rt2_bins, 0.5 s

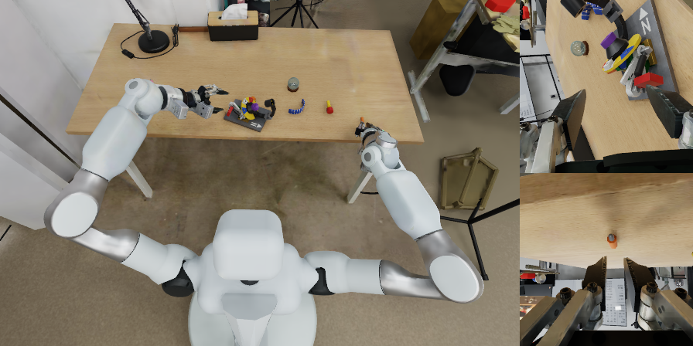R 543 -428 38, 85 -17 -51, 21 98 2, 18. L 560 102 133, 49 -67 -56, -42 38 -82, 59. Camera -131 -18 877, 48 -1 -88, 0 -100 1

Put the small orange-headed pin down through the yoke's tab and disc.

0 128 126 122 125 127 130 208 127 133 131 104 140 132 101
